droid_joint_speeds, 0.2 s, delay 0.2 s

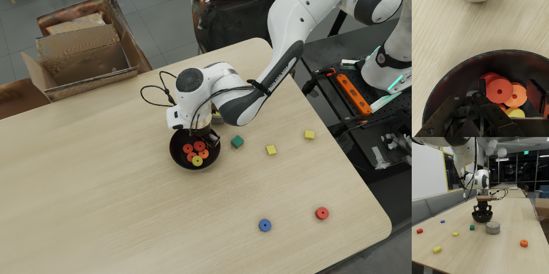R joints -4 57 14 -72 -12 124 -27, 725 69 44, -8 1 -100, -60 80 5, 50. Camera 838 505 958, -12 -44 -89, -96 29 -1

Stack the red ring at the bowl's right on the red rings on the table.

[0.02, 0.03, -0.01, 0.04, 0.00, -0.02, 0.03, 0.41]
